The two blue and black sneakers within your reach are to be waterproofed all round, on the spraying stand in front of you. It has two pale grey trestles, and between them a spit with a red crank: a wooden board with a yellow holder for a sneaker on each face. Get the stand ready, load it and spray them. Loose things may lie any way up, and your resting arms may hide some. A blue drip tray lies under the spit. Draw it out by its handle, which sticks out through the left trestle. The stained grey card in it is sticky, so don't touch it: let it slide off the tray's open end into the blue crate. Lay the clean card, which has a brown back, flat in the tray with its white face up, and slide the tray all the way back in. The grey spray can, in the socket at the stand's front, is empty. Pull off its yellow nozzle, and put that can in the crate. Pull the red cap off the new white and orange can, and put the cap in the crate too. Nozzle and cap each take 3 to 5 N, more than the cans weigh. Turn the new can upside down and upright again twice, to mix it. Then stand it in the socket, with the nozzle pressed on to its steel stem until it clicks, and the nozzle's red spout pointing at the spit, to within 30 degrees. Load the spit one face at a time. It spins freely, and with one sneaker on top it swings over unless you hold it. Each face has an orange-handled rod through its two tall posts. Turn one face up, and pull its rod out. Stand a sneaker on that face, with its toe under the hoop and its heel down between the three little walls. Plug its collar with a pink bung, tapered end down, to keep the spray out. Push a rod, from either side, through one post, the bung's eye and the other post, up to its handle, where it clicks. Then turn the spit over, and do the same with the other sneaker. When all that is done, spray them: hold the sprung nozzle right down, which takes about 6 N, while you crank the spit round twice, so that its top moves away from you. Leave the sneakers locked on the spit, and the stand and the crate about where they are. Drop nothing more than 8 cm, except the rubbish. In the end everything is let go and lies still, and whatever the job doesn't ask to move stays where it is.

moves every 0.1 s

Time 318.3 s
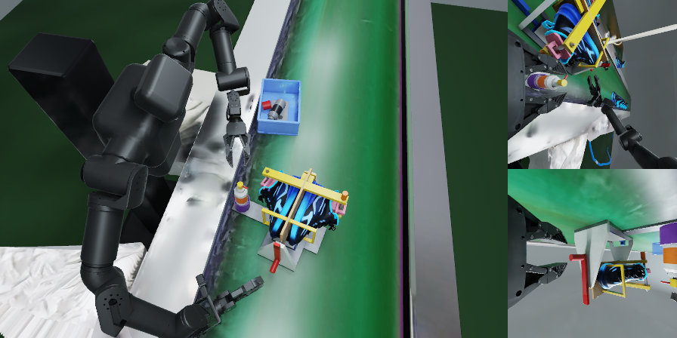C558 R497776311588502547502400501046e393712296 L478740405505543410400500495043e452671534

hold
hold
hold
hold
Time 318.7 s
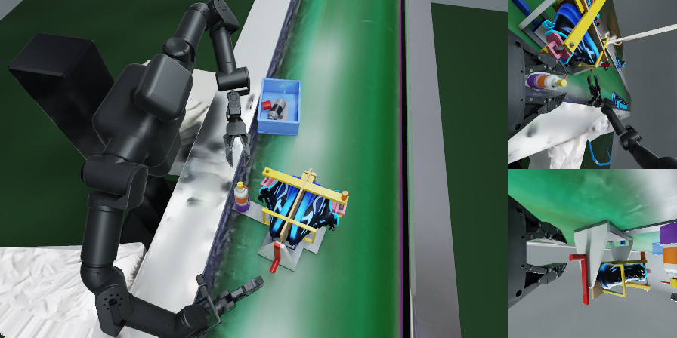C558 R497776311588502547502400501046e393712296 L478740405505543410400500495043e452671534

done
